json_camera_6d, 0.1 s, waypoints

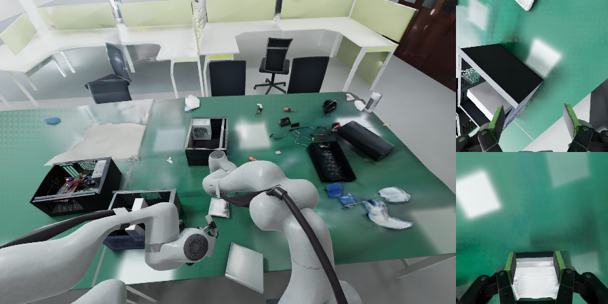R -45 248 1200, 2 69 73, 98 13 -16, 60. L -179 362 854, -27 30 91, 50 85 -14, 87. Camera 1095, -2 -69 -73
{"right": {"position": [-0.045, 0.248, 1.200], "rotation": [0.206, -0.713, 0.670, 0.978, 0.134, -0.158], "gripper": 0.060}, "left": {"position": [-0.179, 0.362, 0.854], "rotation": [0.823, -0.422, 0.381, 0.501, 0.855, -0.137], "gripper": 0.087}}

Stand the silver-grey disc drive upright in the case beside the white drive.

{"right": {"position": [-0.045, 0.248, 1.200], "rotation": [0.212, -0.709, 0.673, 0.977, 0.137, -0.163], "gripper": 0.060}, "left": {"position": [-0.146, 0.384, 0.845], "rotation": [0.893, -0.348, 0.285, 0.390, 0.915, -0.106], "gripper": 0.087}}
